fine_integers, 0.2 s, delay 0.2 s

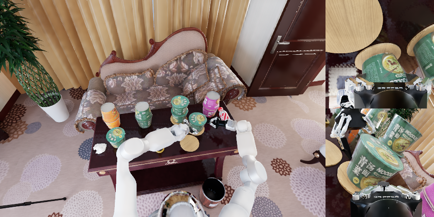R 741 -317 60, 53 77 -35, 77 -27 57, 0. L 704 -227 65, 61 -52 -59, 76 59 27, 96. Camera -86 43 1111, 69 -3 -72, -8 -100 -3
74087,-31666,6018,-16794,-17719,-16789,0,70385,-22702,6542,11091,19119,-2019,9605

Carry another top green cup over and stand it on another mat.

74081,-30570,5336,-16505,-17821,-16794,0,70186,-23270,6196,11064,19015,-2170,9334
